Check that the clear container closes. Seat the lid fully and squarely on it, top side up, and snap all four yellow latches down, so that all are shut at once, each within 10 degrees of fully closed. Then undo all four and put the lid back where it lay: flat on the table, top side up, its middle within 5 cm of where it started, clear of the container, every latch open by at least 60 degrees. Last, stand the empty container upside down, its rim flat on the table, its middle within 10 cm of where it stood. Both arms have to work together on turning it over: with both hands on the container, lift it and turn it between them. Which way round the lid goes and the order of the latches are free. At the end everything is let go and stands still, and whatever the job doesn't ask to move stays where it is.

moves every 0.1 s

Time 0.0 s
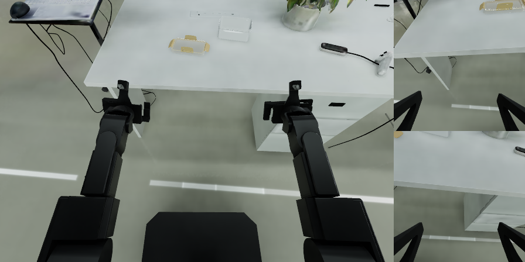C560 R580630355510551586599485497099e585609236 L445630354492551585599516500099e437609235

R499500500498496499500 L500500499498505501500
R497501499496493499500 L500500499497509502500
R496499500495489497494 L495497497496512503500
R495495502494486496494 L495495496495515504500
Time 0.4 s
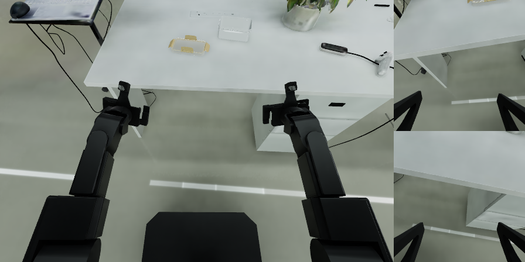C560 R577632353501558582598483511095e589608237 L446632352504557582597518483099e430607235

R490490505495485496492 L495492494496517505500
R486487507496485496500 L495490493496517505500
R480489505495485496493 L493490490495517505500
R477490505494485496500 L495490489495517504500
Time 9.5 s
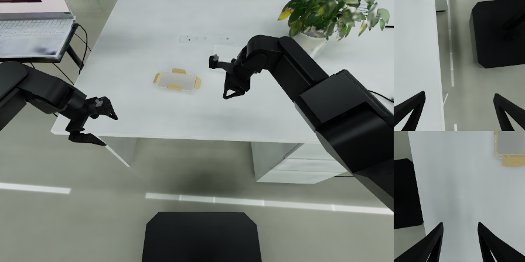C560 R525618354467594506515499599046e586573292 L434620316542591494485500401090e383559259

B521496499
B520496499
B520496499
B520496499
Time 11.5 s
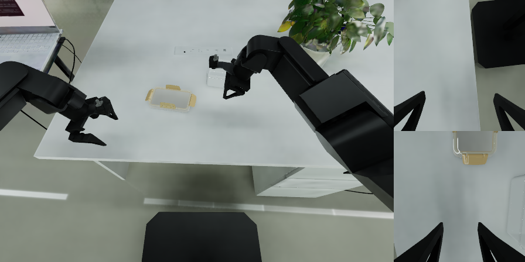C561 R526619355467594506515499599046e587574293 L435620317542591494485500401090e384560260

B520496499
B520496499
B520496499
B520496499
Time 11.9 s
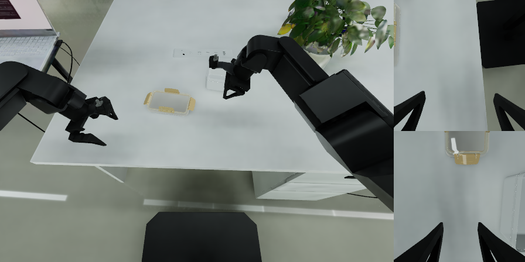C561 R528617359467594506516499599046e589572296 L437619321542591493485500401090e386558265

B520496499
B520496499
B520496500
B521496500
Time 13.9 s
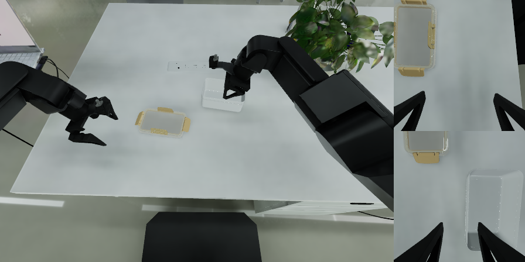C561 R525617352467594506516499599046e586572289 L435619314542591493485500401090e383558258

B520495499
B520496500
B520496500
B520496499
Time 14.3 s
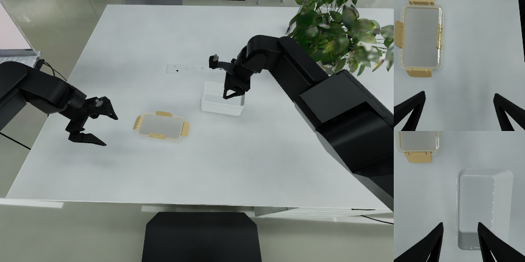C560 R526613351467594506516499599046e587568288 L435615314542591493484500401090e383555258

B520496499
B521496499
B521496499
B521496499
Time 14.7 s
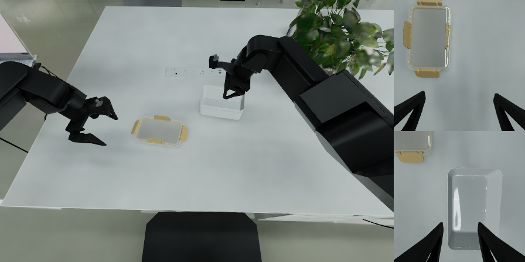C562 R527618352467594506517499599046e588573289 L436619315542591493484500401090e384559259

B521496499
B520496500
B520496500
B520496499
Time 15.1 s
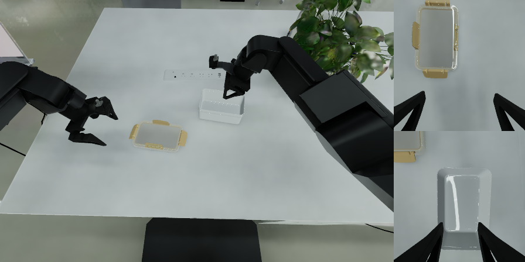C561 R525619352467594506515499599046e586574289 L434621314542591494485500401090e383560257

B520496499
B520496499
B520496499
B520496499
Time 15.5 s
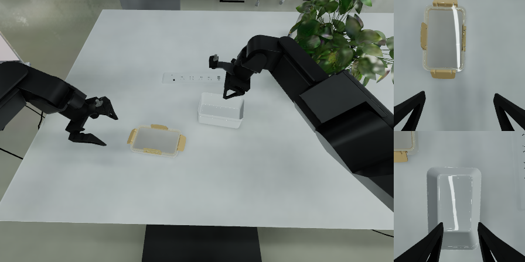C561 R525617358467594506516499599046e586573295 L434619321542591493485500401090e383559264

B520496500
B521496500
B521496499
B521496499
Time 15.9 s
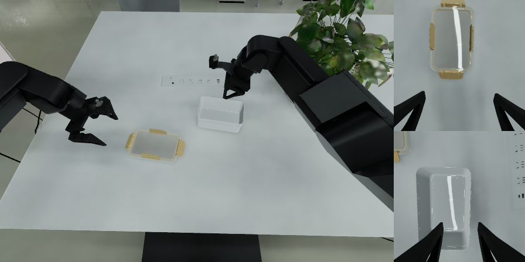C561 R527618350467594506516499599046e588574287 L436620312542591494485500401090e385560255

B521496499
B520496499
B520496499
B520496499
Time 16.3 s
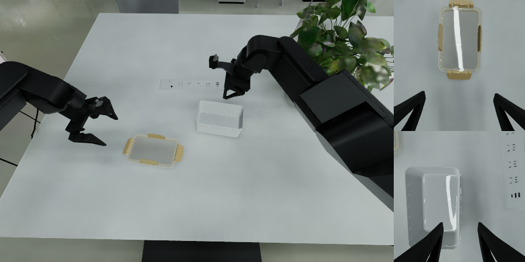C560 R522615358467594506515499599046e583570296 L431617320542591494485500401090e381556263

B520496500
B515496500
B511497500
B506498500
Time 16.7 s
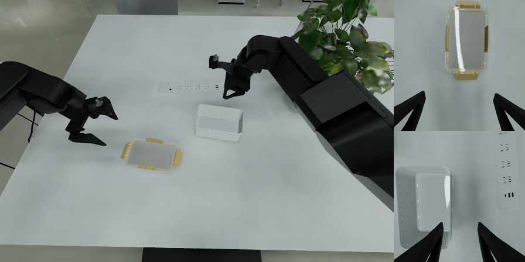C561 R525617354467594506515499599046e586572292 L434619316542591494485500401090e383558259

hold
hold
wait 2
R496510496
R492521491
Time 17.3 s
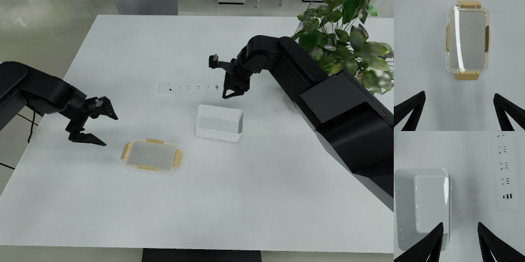C561 R524617355466594507515499599046e586572292 L434619316542591494485500401090e383558259

R490530485499500498500 Le495487504
R486533481 Le494483505
R486528487 L493500498500501504500
R491525494 L499497502
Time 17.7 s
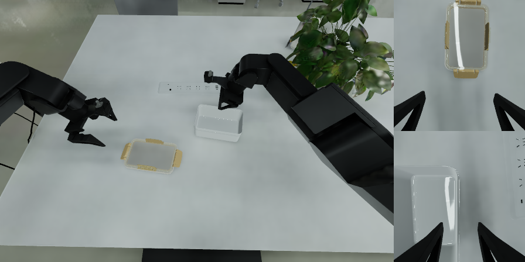C561 R521628351467594507516498599046e584576289 L433620316540591493486499401090e382554260

R497523497499500499495 L503498501
R499521496498500499495 L503498501e495483506
R497515495498500500492 Le495480507
R496512495499500499492 L495500498
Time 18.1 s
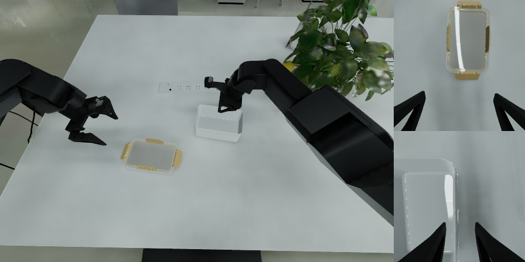C561 R522634351467594507517499599036e583576289 L434618316541591494486500401090e381551261

R496508496499499499492
R495506494499499500492
R495504496499499500492
R495503496499499500492
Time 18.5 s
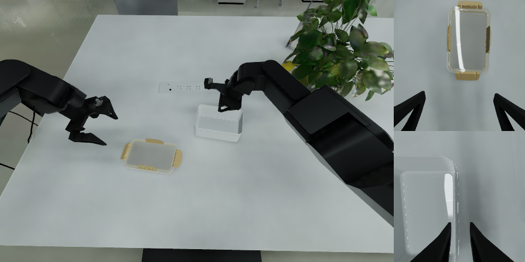C561 R522635351467594507517499599023e583577289 L434619316542591494486500401090e381551261

R495503496499499500492
R495502496499499500492 L498498501
R496502497500499500492 L498498501
R498502498500500500494
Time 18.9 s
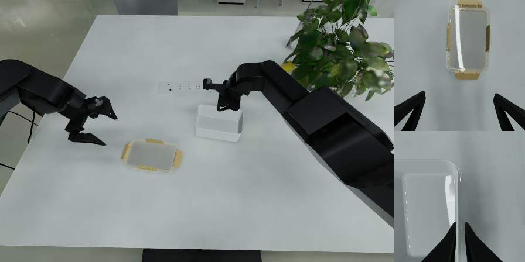C561 R521635350467594506516499599010e582577289 L434619316542591494487500401090e381550261

R500502498500500500495
hold
hold
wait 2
R501499493500497500507
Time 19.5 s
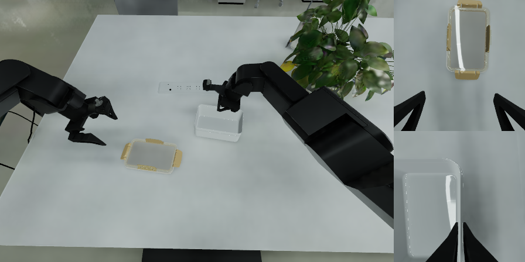C561 R521636350467594506516500599007e582577289 L434619316542591494486500401090e381550262

R502499486500494500500
R504499474500489500500 Le498490504
R505500465500485500500 Le498488505
R510500477500491500500 L497499499
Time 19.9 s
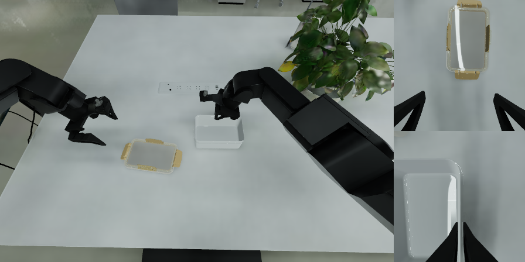C561 R518636340466594500500500600007e584580286 L434619316541591494486500401090e380547263

R512499478500491499500
R510498471500487499500 L502501500
R509500477501491500500 L502501500
R510500477500492500500 Le499490505
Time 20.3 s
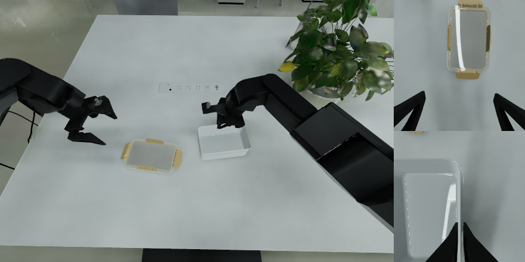C561 R520636330466594495485500599007e588581282 L434619316542591494487500401090e380547263

R510498470500488500500 Le499488505
R509500477500491499500 L497498499
R509500476500491499500e518493496 L499498501
R509498470500487500500e520490497 L502498501
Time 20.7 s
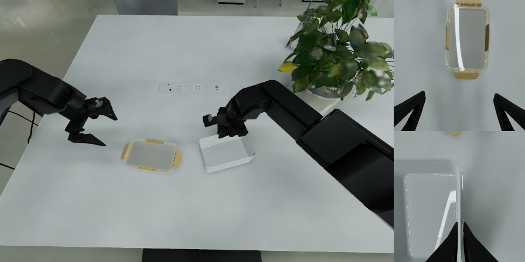C561 R520636319467594490470500595007e592582280 L433619316541591494486499401090e380545264

R513499477501490498500
R512498479501492499500
R509499469500488500500 Le499490504
R509500475499491499500e516491499 Le499490504
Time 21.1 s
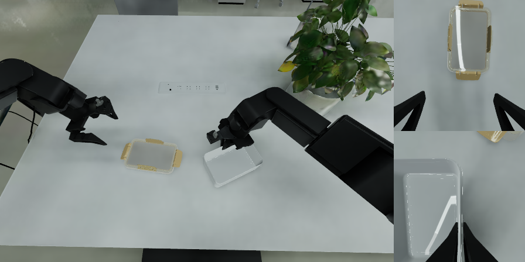C561 R522636309469594486456499590007e597581278 L434619316541591494486500401090e380544264

R508500480499493499500e515487503 L498499499
R511499482501492498500
R511498486501494499500
R509498490501496499500
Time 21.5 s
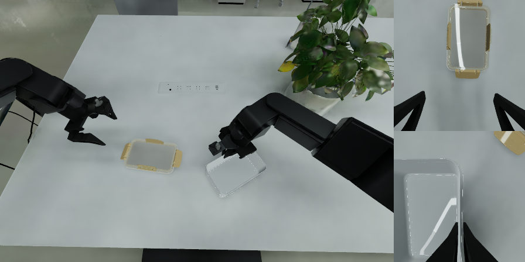C561 R523636302470594483448500586007e600578278 L433619316541591494486500401090e380542265

R507500495e508490504
R506500498e508490505
R510498503501499498519
R510497506501500499519
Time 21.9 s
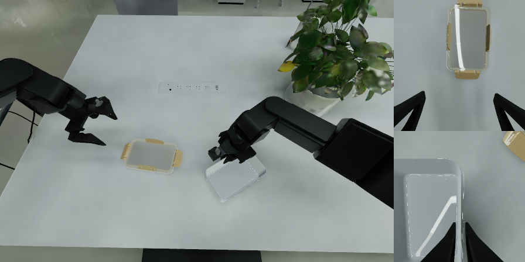C561 R522636299470593481446500584018e601577279 L434619316541591494486500401090e380542265

R510491507501501498530
R509485508502502498519e511481511 Le500493503
R507475508502501500513e513474514 Le500493503
R507466507502499500505 L498500499
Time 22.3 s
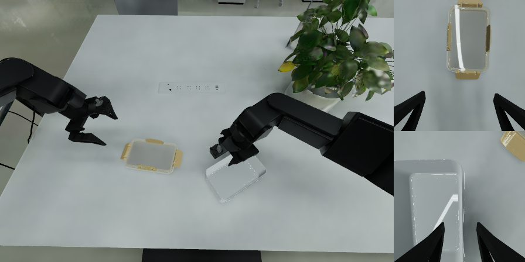C561 R523631299471594481448501585043e603573281 L434619316541591494486500401090e380541266

R503469507502504500508 L500507498
R499474506502508501506 L501513497
R488482504501512502512 L500520494
R477486505501515502510 L501521493
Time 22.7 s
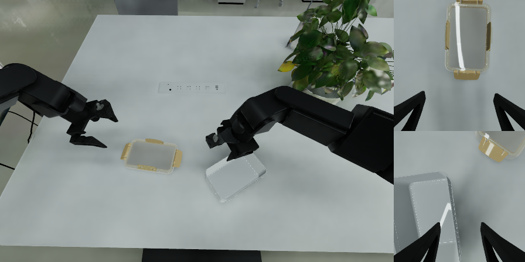C561 R520624303469594488462500592055e604570283 L433622315542591495487500401090e380542265

R467490503500514503514 L501519495
R460494498499511504510 L502518496
R460493498499509505506 L501516497
R463492501500509504510 L500516496
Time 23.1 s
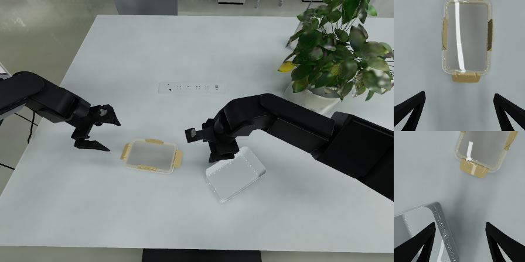C561 R507624303465593492479500598068e597576283 L434626314542591495486501401090e380544265

R465494504500511503509 L500517496
R464494503500510503505e477508505 L500517496
R465500503500512504509e476510503 L501519496
R468508504501513502509 L501520495
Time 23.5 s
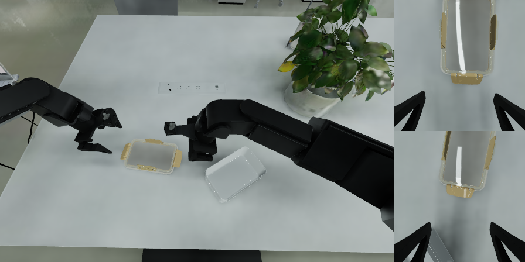C561 R495623304461592499494499600078e589580283 L434630314542591496487501401090e381546265

R475507500499509502506 L500518494
R484517497498506502507 L500516494
R496524505499507500506 L500515496
R500528503498506499500 L500515495
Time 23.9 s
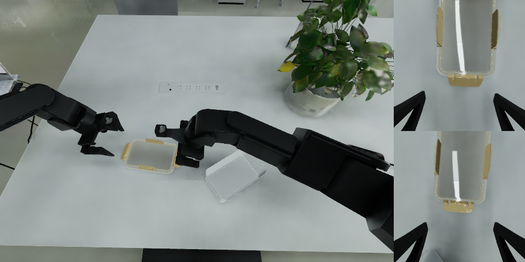C561 R488629305459591504506499600087e583585280 L434633313542591496487501401090e382548265

R497522501499505499500 L500514495
R497513500499503500500 L499512496
R498510500 L500512497
R501511502500502499500 L500512496
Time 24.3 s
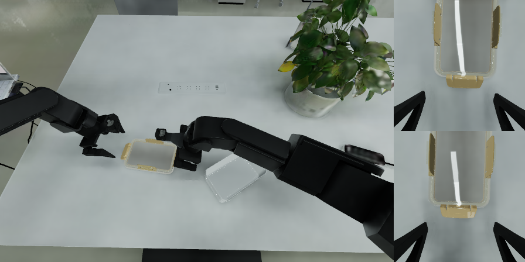C561 R486635304458591505510499599087e581587278 L434636313542591495487501401090e382549265

R501512501 L500512495
R499510499 L499512495
R500508501499501500500 L499512496
R501508502 L500512496
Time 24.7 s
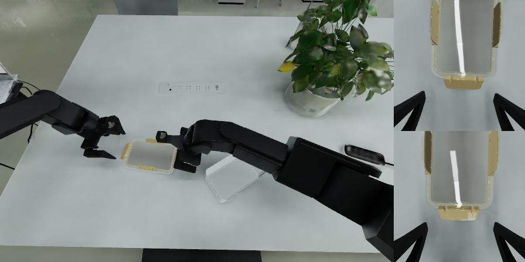C561 R486638304459591505511499599087e581588278 L434637312542591495487501401090e382549265

R501509502 L500511496
R501507501 L500510496
R500504501 L500509497
L500508497
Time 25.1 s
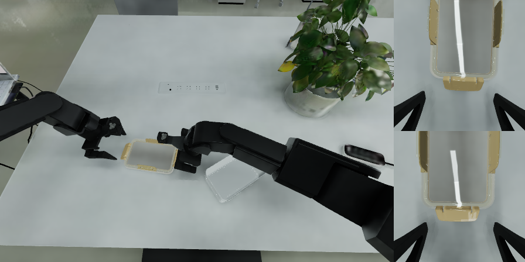C561 R487641305459591506512500599087e580589277 L435639312542591495487501401090e383550266

L499507497
L499507497
L499507497
L500505498
L500503499
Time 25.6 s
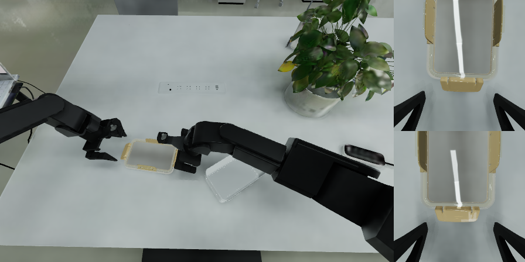C561 R487641305459591505512500599087e580589277 L435640312542591494487500401090e383551266

hold
hold
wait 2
R498503499500501500500 L502505499
R496507498 L503509498
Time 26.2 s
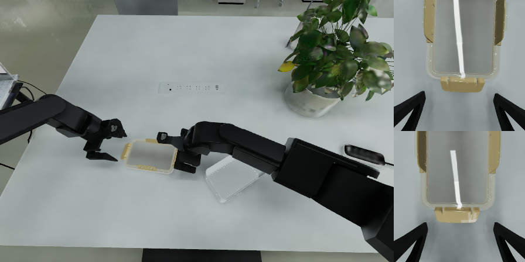C561 R486641305459591506513499599087e580589277 L435642312541591495487500401090e384551266

R496509497500502500500 L504510497
R497510495 L503508498
R499507495 L501504500
R499507498 L501504500
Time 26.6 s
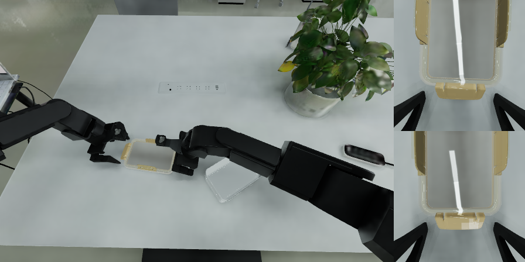C561 R485644304459591506514499599087e578590276 L436645311541591494487500401090e385553267

R499507499 L501506500
R499507499 L502506499
R500506499 L501504499500500500494
R499505498 L501502500500500500494
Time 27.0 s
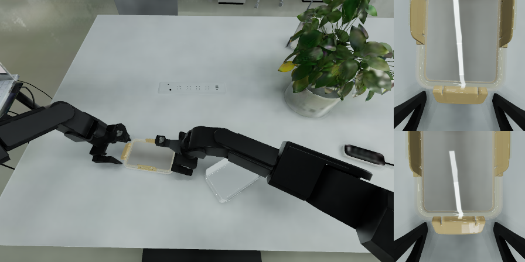C561 R484646305459591507514499599088e577590277 L436647311541591495487500401085e386554267

R500504498
R500502498
R501502498
R501502498
R501502498
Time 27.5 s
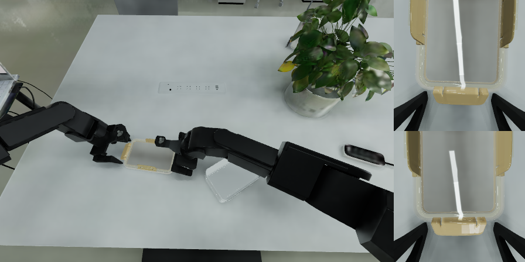C561 R484646304459591507515499599088e577590276 L437647311541591494487500401084e386554267

R501501498
hold
hold
hold
R501500500500500500465 L500500500500500500468
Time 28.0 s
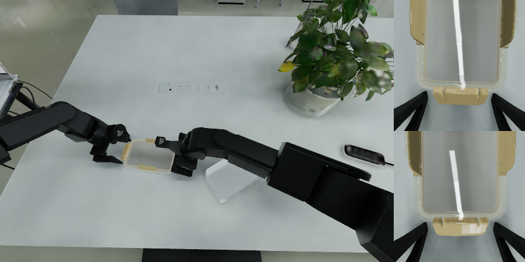C561 R484647304459591506515500599081e577591276 L437647311541591494487500401077e386554267

R500500500500500500465 L500500500500500500468
R501500500500500500478 L499500500500500500481
R501500500500500500491 L500500500500500500490
R501500501500500500491 L500500500500500500490
R501500501500500500491 L500500500500500500490
R501497501 L499497500
R500495501 L500495500
R500488501 L500489501
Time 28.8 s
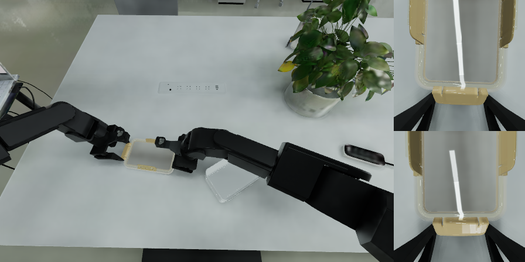C561 R484647304460591506514500599063e577591276 L437647311541591494486500401062e385554267

R500483501 L501483501
R498472502 L500473501
R495462503 L500464502
R496451503502499503490 L502454505502499499490
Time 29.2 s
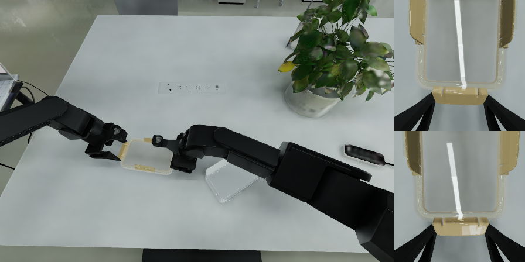C561 R484640301462592503514502599063e578590276 L437639308540591492487497401062e383551265

R500443506503498503490 L505447505503499499490
R512445508504495504490 L517451501504496498490
R523453506504492504490 L528459494504493498490
R532470502503491503490 L536473488503492497490
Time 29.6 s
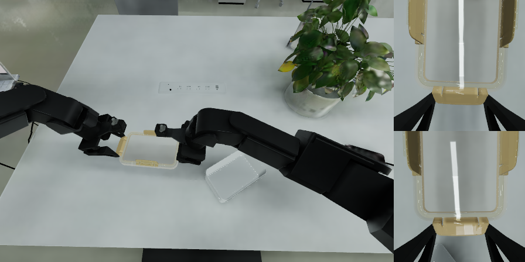C561 R489626302461592502508501600063e584586279 L441625306539592495493498400062e379545261

R531481499501491503490 L535484485502492498490
R523486499501493502490 L529488487502494498490
R523488500501493502490e526478507 L529489488502494498490
R526489499500491502490e528475507 L532490486502492498490
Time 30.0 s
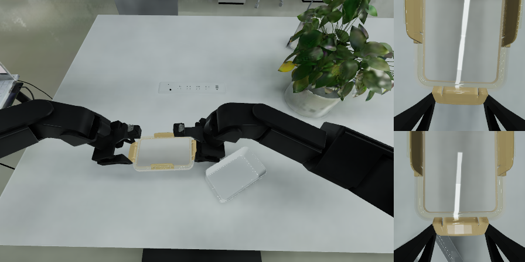C561 R502622302459591498495500600063e596579280 L454623299539592502506499400062e379548259

R528493499501492500490 L532489488502494496490e502514493
R526496498500494500490 L531490486501495498490e505517495
R530497498500492500490 L535493485501492498490
R528496499500493500490 L533491488501494496490
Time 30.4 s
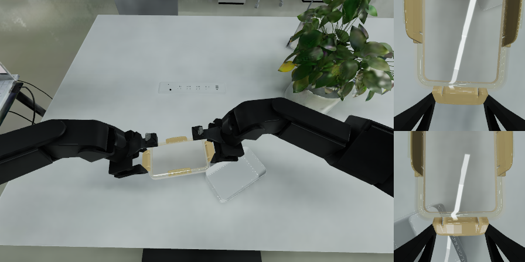C561 R512622301459591494485500599063e605573279 L465623293539592506517499401062e381555257

R528496500500494499490 L533490489502494497490
R526494499500492501490 L533492487502493499490
R526496499500493500490 L532493488502494497490
R526497499500494499490 L532492489502494497490
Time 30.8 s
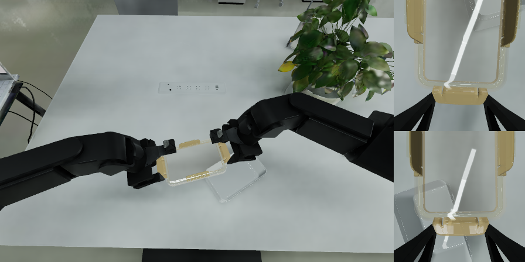C561 R521621300460591490476500597063e611568278 L475623288539592509526499403062e385562257

R525496499500492500490 L532493488502493499490
R526498499500494500490 L532492490502494497490
R527499499500494499490 L533490490502494496490
R526498499500493500490 L534492488502493498490
